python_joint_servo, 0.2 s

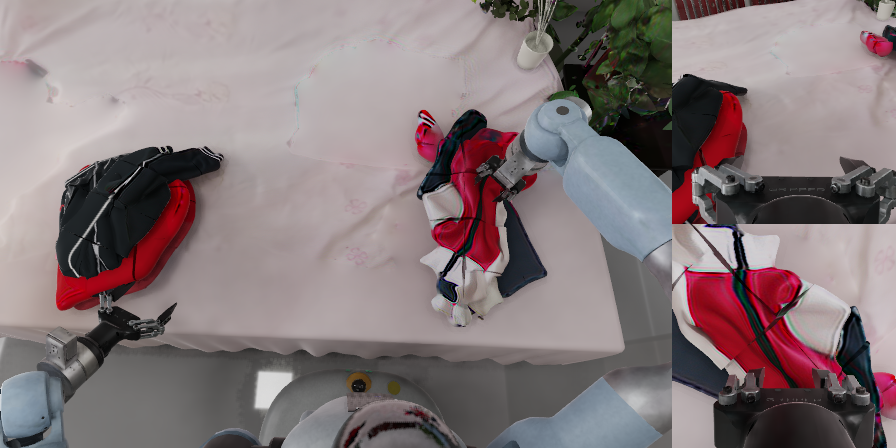R joints -111 -51 72 78 26 22 -67, 564 -270 204, 8 7 -99, 69 71 11, 54. L joints 133 -50 -111 -123 -54 33 49, 296 444 216, 74 -32 -60, -39 -92 0, 104. Camera 122 59 1127, 35 1 -94, 4 -100 0
right.servo_j([-1.935, -0.887, 1.257, 1.364, 0.458, 0.387, -1.166])
right.gripper.move(0.054)
left.servo_j([2.317, -0.877, -1.943, -2.148, -0.946, 0.578, 0.852])
left.gripper.move(0.104)

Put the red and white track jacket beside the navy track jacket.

right.servo_j([-1.947, -0.883, 1.255, 1.366, 0.455, 0.390, -1.156])
right.gripper.move(0.045)
